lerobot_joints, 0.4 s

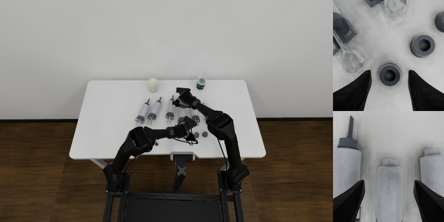R joints 35 130 -101 -17 52 46, 450 -70 76, 32 -4 -95, -9 -100 1, 62. L joints -57 123 -78 21 28 -37, 271 -86 37, 31 -25 -92, -63 -78 -1, 49. Camera -164 45 1079, 50 -1 -87, -1 -100 0
{"right_j1.pos": 34.6, "right_j2.pos": 129.6, "right_j3.pos": -101.2, "right_j4.pos": -17.1, "right_j5.pos": 52.4, "right_j6.pos": 46.4, "right_grip.pos": 65, "left_j1.pos": -57.2, "left_j2.pos": 122.7, "left_j3.pos": -77.9, "left_j4.pos": 21.2, "left_j5.pos": 28.5, "left_j6.pos": -36.6, "left_grip.pos": 51}

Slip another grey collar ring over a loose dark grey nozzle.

{"right_j1.pos": 34.6, "right_j2.pos": 129.6, "right_j3.pos": -101.2, "right_j4.pos": -17.1, "right_j5.pos": 52.4, "right_j6.pos": 46.4, "right_grip.pos": 66, "left_j1.pos": -57.1, "left_j2.pos": 124.3, "left_j3.pos": -77.2, "left_j4.pos": 22.3, "left_j5.pos": 26.9, "left_j6.pos": -37.7, "left_grip.pos": 49}
